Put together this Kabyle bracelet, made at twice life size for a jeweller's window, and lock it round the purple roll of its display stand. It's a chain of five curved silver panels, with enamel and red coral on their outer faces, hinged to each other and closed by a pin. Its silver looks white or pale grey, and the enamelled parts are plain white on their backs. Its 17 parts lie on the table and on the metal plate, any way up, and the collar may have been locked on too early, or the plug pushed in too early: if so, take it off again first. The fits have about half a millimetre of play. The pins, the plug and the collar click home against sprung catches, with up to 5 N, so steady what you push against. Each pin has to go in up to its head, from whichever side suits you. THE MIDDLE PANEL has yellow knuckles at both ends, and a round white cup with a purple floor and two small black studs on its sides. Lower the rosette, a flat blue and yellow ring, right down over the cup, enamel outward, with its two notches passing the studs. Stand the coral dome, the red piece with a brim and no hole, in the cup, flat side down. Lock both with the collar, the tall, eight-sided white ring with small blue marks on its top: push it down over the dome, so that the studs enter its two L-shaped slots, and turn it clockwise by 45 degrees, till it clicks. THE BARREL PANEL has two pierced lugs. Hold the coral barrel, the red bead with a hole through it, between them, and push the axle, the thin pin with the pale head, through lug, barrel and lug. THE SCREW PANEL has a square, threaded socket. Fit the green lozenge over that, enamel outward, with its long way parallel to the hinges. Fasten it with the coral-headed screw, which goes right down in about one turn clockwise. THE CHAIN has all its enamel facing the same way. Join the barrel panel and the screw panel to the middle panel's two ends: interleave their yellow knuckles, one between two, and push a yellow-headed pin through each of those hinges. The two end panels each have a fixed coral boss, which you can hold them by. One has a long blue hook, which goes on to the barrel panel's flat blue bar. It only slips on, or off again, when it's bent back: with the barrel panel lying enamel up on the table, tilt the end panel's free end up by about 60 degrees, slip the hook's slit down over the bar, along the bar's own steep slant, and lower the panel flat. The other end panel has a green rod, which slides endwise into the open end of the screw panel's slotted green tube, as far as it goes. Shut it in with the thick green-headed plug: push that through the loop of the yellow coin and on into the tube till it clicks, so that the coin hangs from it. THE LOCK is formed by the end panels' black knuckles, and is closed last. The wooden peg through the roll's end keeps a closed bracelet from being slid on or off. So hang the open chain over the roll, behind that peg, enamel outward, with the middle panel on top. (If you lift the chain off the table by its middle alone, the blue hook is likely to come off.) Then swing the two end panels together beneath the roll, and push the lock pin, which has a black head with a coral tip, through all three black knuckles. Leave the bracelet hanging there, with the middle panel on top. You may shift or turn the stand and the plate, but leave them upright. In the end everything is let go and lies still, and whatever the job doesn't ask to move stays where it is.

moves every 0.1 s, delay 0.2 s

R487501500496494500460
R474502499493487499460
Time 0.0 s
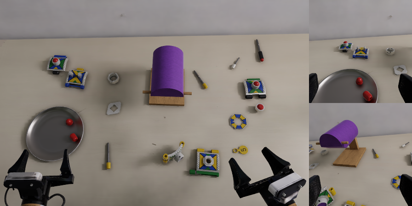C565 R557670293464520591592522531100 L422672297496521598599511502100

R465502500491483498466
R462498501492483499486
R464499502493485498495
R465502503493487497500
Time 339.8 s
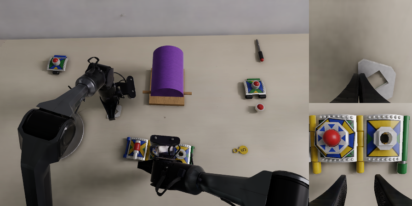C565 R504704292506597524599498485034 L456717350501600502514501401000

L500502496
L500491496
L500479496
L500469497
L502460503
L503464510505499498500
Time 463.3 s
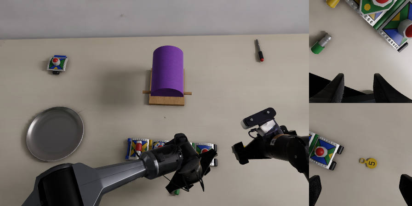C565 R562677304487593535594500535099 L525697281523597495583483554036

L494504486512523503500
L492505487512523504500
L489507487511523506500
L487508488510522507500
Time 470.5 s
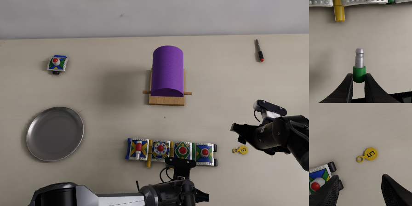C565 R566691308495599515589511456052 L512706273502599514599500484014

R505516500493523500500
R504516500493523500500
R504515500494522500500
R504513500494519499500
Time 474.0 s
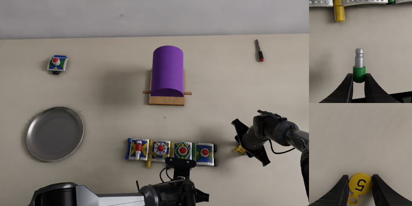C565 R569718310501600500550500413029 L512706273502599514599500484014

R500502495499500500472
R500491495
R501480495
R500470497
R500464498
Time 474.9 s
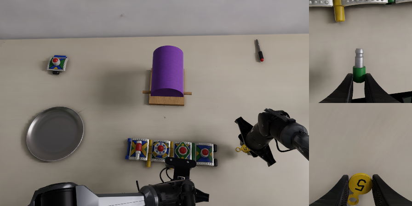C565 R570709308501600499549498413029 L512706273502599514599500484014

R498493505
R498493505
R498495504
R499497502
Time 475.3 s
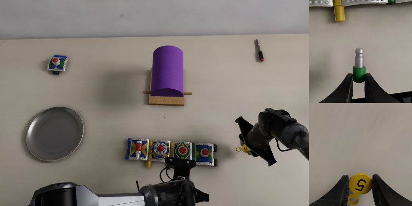C565 R570708309501600499550499413029 L512706273502599514599500484014

hold
hold
hold
hold
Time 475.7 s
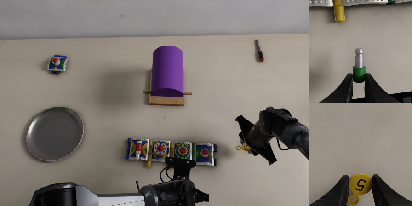C565 R570707309501600500550499413029 L512706273502599514599500484014

R489498499499501505490 L502498512503506496490
R478496498498503510490 L503497524505513492490
R469493497497504513490 L502496532508518490490
R466492497497504514490 L501496536510520490490
R465491497497503515490 L499495535512521491490
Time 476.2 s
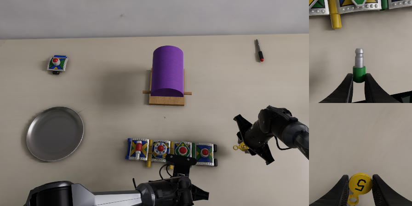C565 R565706309493600498547502412029 L513705278511598516597494475014

R464490498497503515490 L498494534512521491490
R464489499498502515490 L497493532513521491490
R464487499498502515490 L497492531514521492490
R464486500498502515490 L496490528516520492490
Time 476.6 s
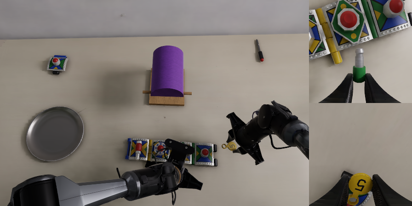C565 R554703309476597497542507410029 L512702289525594523588488454014

R464485500498502515490 L495489527516520493490
R465483501499502516490 L494488525517519494490
R465483501499501516490 L493487524518519494490
R466481502500501516490 L492487522518518495490
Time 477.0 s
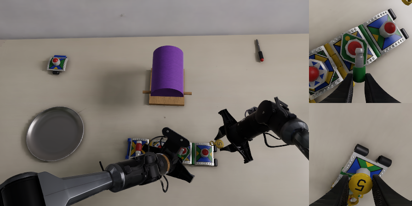C565 R543699309460592496537512408029 L511699298539587531575489435014

R466480502500501515490 L491486521519518495490
R467478502500501515490 L491485519520518496490
R467477503500501516490 L490485517520517496490
R468476503500501516490 L490484515520516497490
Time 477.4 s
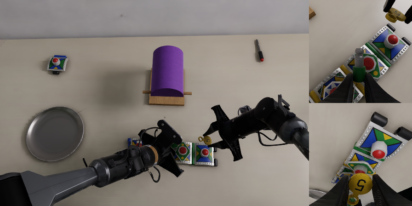C565 R533693311445584498533519407029 L508694305550577538561499421014

R469475503501501516490 L490483513521516497490
R470474504501501516490 L489483510521515498490
R473475504501500515490 L490484508520514499490
R480481502501500511490 L492489505515510499490
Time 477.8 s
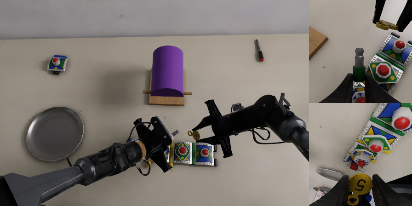C565 R524685313432573500527525407029 L504689311560566545548516414014

R480484502501500510490 L491488504515510499490
R479485502501500510490 L489486503518511499490
R481488501501500508490 L490487502517510499490
R484492500500500506490 L493490500514508500490
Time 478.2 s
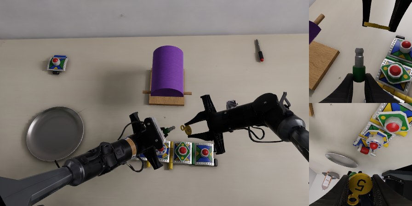C565 R518679315424564503522530407029 L501684314566557549539531413014

R488497499499499504490 L495492499511506499490
R489498500499499503490 L495493499509505499490
R490499500499500503490 L495493499509504499490
R491501499 L496495499506504500490
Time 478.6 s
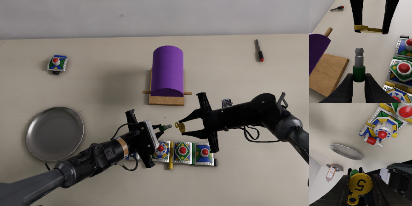C565 R515676315420560503521533408029 L498681314570550552532543415014

R494502499 L498498498504503500490
R496504499 L499500498
R497504499 L500501497
R498504499 L500502497
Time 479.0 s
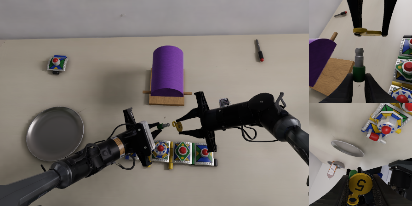C565 R513675315419558504520533408029 L497679315571547553530548417014

R498505499 L500502496
R498504500 L500501497
R499503500
hold
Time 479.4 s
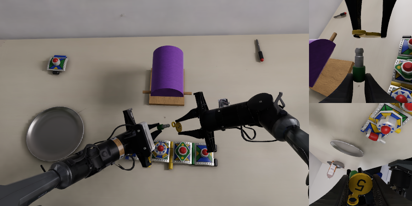C565 R512676315419558503520532408029 L497680314571547552530547417014

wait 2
R499502500
R497504500500500501490
R496505500
R496506499
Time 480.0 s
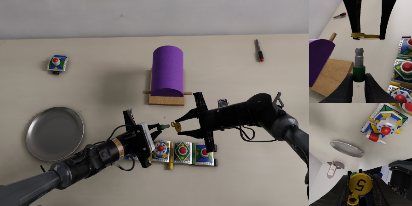C565 R512677315419558503520532407029 L497680314571547552530547417014

R497504498
R499503498
R500502498
R500502498
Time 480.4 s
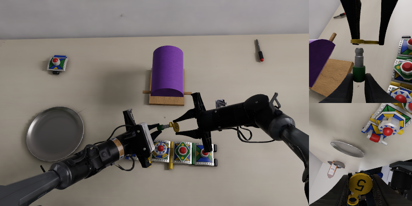C565 R511678316418558503520533408029 L497680314571547552529547417014

R500502498
R500501498
R501501499
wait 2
R500501499501500500490
R499502499501500499490
R497502499
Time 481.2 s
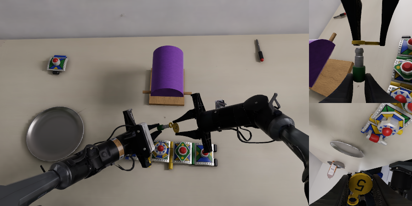C565 R511678315418558503520533408029 L497680314571547552529547417014

R496500499
R497501500
R498502501
R497502501
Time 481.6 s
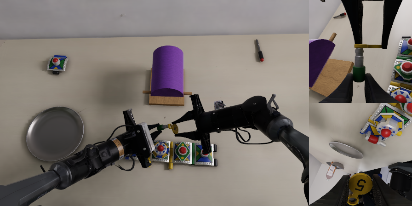C565 R510679315419559503520533408029 L497680314571547552529547417014

R496502500
R494503500
R493504500
R493505500
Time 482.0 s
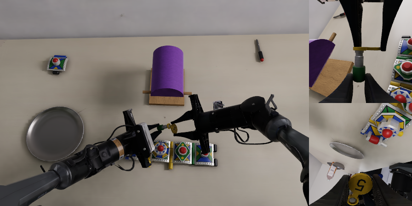C565 R509680315419559504520533408029 L497680314571547552529547417014

R492505500
R494503500
R497501500
hold
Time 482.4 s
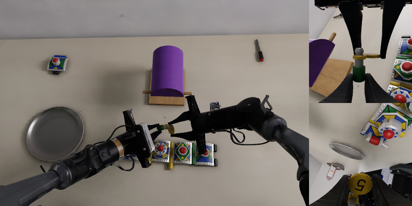C565 R507681315419559504520533408029 L497680314571547552529547417014

hold
hold
R499500500501500500528
R499500500501500500528
R499500500500500500523
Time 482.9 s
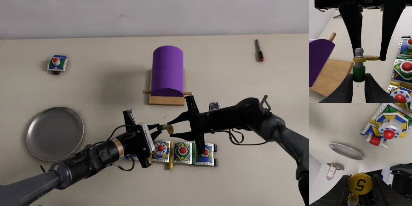C565 R507681315419559504520533408033 L497680314571547552529547417014

hold
hold
hold
hold
